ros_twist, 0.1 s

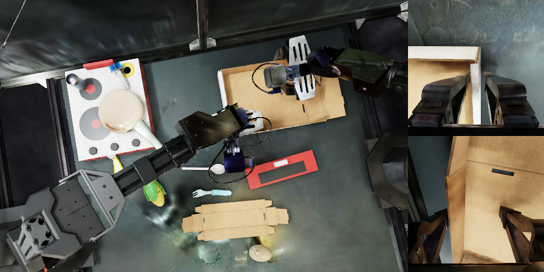R 320 -196 24, 25 27 -93, -96 -7 -28, 62. L 204 -30 29, 5 -10 -99, 4 99 -10, 15. Camera 131 54 767, 7 -2 -100, -19 -98 0

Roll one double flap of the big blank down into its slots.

right_twist: {linear: {x: 0.000, y: 0.000, z: 0.000}, angular: {x: 0.00, y: 0.00, z: 0.00}}
right_gripper: {position: 0.063}
left_twist: {linear: {x: 0.004, y: -0.004, z: -0.028}, angular: {x: 0.30, y: 0.10, z: -0.01}}
left_gripper: {position: 0.014}
